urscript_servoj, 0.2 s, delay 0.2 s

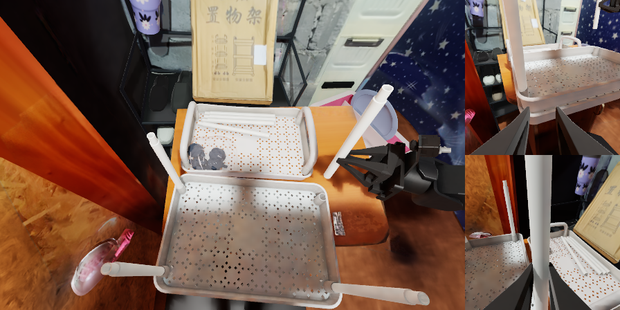R joints -39 73 84 -107 -44 18 -33, 420 -206 251, 41 91 -10, 91 -41 2, 16. L joints -64 -17 -7 100 -5 -4 49, 129 178 108, 91 -40 -10, -41 -91 -1, 29. Torso joints 38. Base. Camera 216 24 613, 50 -1 -86, 0 -100 1
servoj([-0.6735, 1.2708, 1.4681, -1.8630, -0.7751, 0.3080, -0.5692]) # right
rq_move(215) # right
servoj([-1.1113, -0.2907, -0.1265, 1.7477, -0.0793, -0.0654, 0.8587]) # left
rq_move(181) # left
set_torso([0.038])
set_base([0.000, 0.000, 0.0000])

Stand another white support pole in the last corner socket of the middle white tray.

servoj([-0.5833, 1.2818, 1.5021, -1.8051, -0.7025, 0.2892, -0.8023]) # right
rq_move(255) # right
rq_move(179) # left
set_base([0.000, 0.000, 0.0006])
